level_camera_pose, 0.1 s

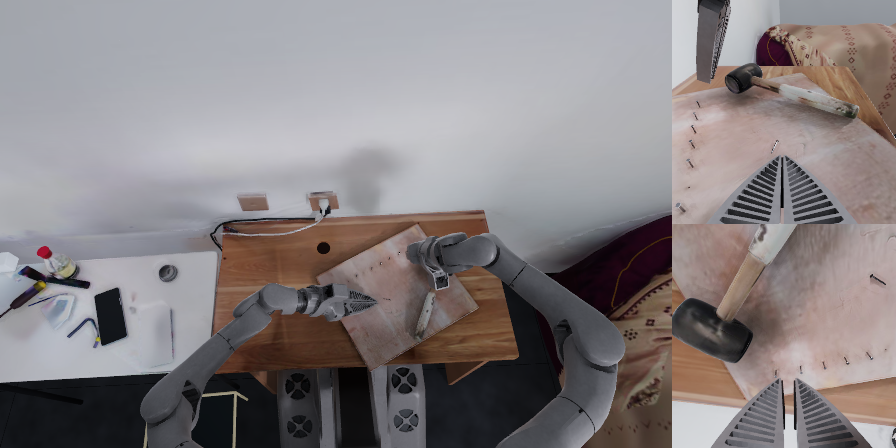R 221 1209 546, -13 90 42, -97 -1 -26, 11. L 96 1261 405, 84 53 14, 15 3 -99, 0. Camera 1302, -1 88 47, 100 1 0
R555802387487590542403499474011 L524815351584553514515503401000

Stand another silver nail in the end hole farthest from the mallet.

R555802387487590542403498474012 L523810353580559509499516401000
